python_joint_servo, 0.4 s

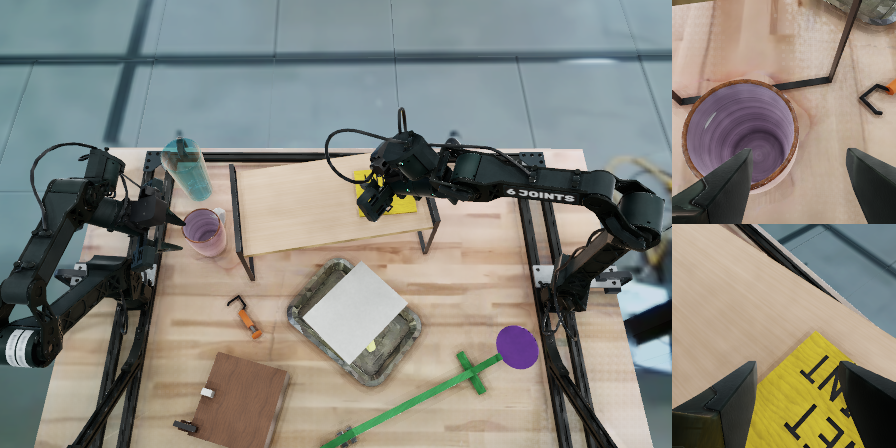R joints -19 93 71 -24 12 12, 193 -55 211, 44 59 -68, 79 -61 -2, 43. L joints 85 45 32 -71 41 82, 99 344 140, 5 -67 -74, -100 -4 -3, 49. Camera -312 4 1072, 43 1 -91, 1 -100 -1
right.servo_j([-0.336, 1.616, 1.243, -0.415, 0.211, 0.212])
right.gripper.move(0.043)
left.servo_j([1.485, 0.789, 0.566, -1.231, 0.708, 1.426])
left.gripper.move(0.049)

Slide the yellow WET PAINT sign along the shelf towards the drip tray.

right.servo_j([-0.343, 1.836, 1.601, -0.822, 0.331, 0.622])
right.gripper.move(0.044)
left.gripper.move(0.050)
